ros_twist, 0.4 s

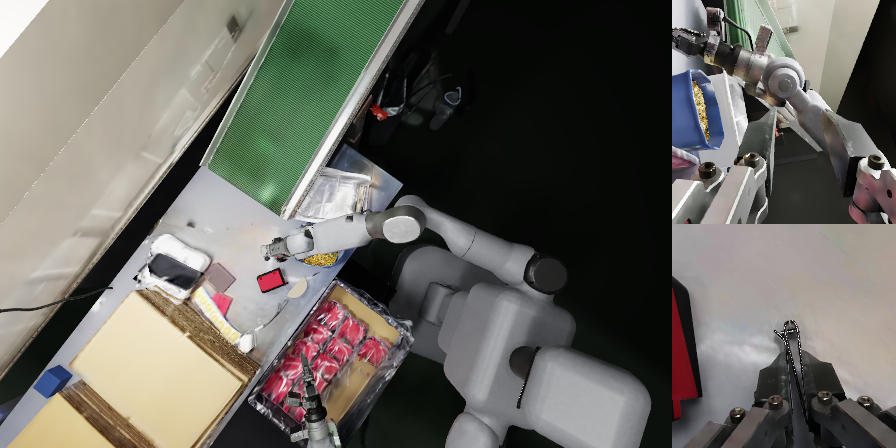R 733 33 12, 43 31 -85, 58 -82 0, 12. L 470 269 261, 55 -83 7, -18 -3 98, 30. Camera 499 -93 1322, 3 -6 -100, -93 -37 0

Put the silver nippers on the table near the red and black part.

right_twist: {linear: {x: 0.001, y: 0.001, z: 0.000}, angular: {x: 0.00, y: 0.00, z: -0.02}}
right_gripper: {position: 0.036}
left_twist: {linear: {x: 0.000, y: 0.000, z: 0.000}, angular: {x: 0.00, y: 0.00, z: 0.00}}
left_gripper: {position: 0.030}
